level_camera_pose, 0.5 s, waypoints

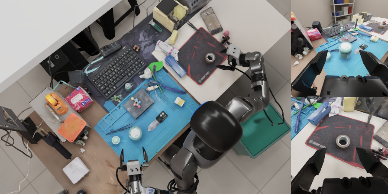R 366 1132 430, -72 65 24, 34 3 94, 75. L -48 1074 -1, -10 32 94, 99 1 11, 81. Camera 1201, 0 98 21, 100 0 0
R591783358428565524534503594075 L488768250490532594599501511081

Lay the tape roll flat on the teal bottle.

R592786359428565524533501594075 L488768250490532594599501510082
